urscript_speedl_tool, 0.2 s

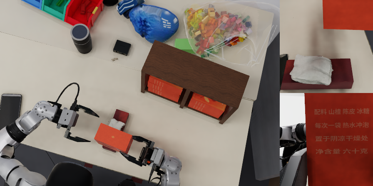R -37 1181 191, -87 -37 33, 37 -4 93, 49. L -153 1239 255, 90 35 -27, -31 7 -95, 81. Camera 1392, 0 96 29, 100 0 0

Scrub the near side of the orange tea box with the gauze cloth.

speedl(in_tool([0.028, 0.023, -0.018, -0.14, 0.34, 0.01]), a=5) # right
rq_move(235) # right
speedl(in_tool([-0.056, -0.047, 0.061, -0.04, -0.37, -0.07]), a=5) # left
rq_move(1) # left
